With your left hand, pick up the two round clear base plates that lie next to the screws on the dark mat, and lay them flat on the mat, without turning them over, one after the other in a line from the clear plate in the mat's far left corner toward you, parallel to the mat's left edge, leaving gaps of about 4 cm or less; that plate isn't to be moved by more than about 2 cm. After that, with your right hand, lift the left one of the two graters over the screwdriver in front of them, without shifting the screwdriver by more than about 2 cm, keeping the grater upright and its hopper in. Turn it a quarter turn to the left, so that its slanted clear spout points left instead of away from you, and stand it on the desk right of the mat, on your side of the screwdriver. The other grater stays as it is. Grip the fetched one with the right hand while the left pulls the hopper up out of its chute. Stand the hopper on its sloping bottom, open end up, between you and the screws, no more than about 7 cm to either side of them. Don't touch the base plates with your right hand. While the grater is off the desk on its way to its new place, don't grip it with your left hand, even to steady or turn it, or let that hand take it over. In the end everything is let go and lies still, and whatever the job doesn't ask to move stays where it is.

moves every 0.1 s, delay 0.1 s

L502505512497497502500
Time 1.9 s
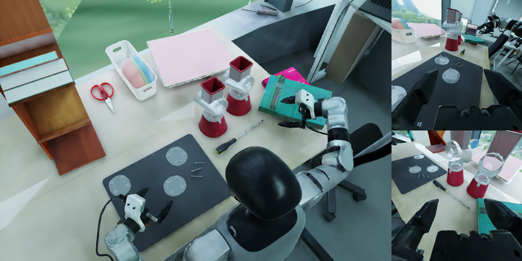C558 R565718407414543526525491596085e595699352 L468725340554519582584482449084e472716267

L505510524494493505500
L510520545488488509500
L514528559484484512500
L516534567480481514500
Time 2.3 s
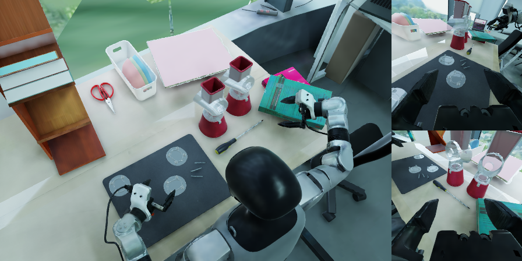C558 R565718407414543526525491596085e595699352 L470728351543528586590485460084e471718272

L516538566478480515500
L514537556479482514500
L511535545481485512500
L505528529486489509500
